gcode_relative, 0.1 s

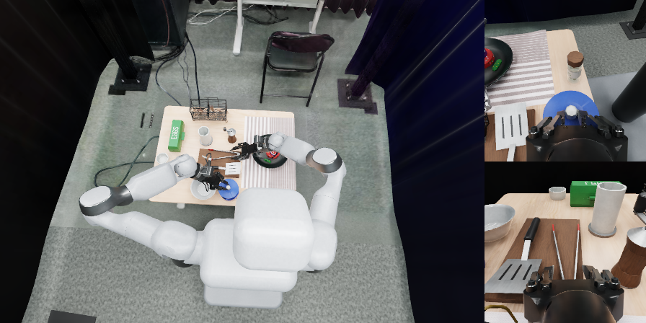R 518 107 25, -5 82 -58, 100 6 0, 51. L 306 108 95, -8 -59 -80, -99 14 0, 22. Camera -21 28 1351, 35 1 -94, 5 -100 1

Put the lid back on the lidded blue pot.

T1 G91 G1 X0.0 Y0.0 Z0.0 A0.0 B0.0 C0.0 S51.8
T2 G91 G1 X0.3 Y-0.3 Z-6.7 A0.0 B0.0 C0.0 S0.1
